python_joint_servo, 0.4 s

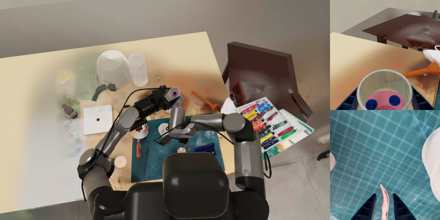R joints -89 -30 97 -84 101 -68 48, 376 -53 21, 8 -12 -99, 84 54 0, 21. L joints -46 32 -38 -71 -70 -25 -23, 563 -20 160, 55 -79 -26, -82 -57 0, 59. Camera 19 37 1217, 39 -1 -92, -3 -100 -1
right.servo_j([-1.550, -0.516, 1.696, -1.467, 1.771, -1.182, 0.836])
right.gripper.move(0.021)
left.servo_j([-0.798, 0.558, -0.656, -1.241, -1.229, -0.436, -0.402])
left.gripper.move(0.059)

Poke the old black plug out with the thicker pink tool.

right.servo_j([-1.535, -0.507, 1.704, -1.448, 1.781, -1.168, 0.828])
right.gripper.move(0.022)
left.gripper.move(0.017)
